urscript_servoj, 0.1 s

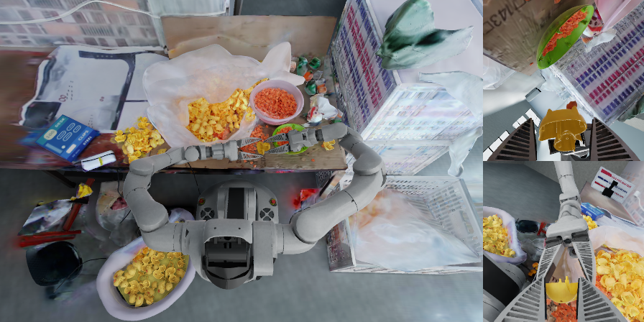R joints 20 -61 -145 -72 63 56 57, 494 -154 201, 3 88 -47, 89 19 41, 41. L joints 18 39 112 -69 154 56 3, 506 -117 169, 14 -99 -5, 76 7 65, 76. Camera -143 -42 1268, 46 1 -89, 2 -100 0
servoj([0.3470, -1.0663, -2.5365, -1.2592, 1.1061, 0.9818, 0.9960]) # right
rq_move(167) # right
servoj([0.3055, 0.6870, 1.9479, -1.2087, 2.6893, 0.9759, 0.0468]) # left
rq_move(94) # left

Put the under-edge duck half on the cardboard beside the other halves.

rq_move(188) # right
servoj([0.3041, 0.6993, 1.9499, -1.2098, 2.6884, 0.9868, 0.0518]) # left
rq_move(89) # left
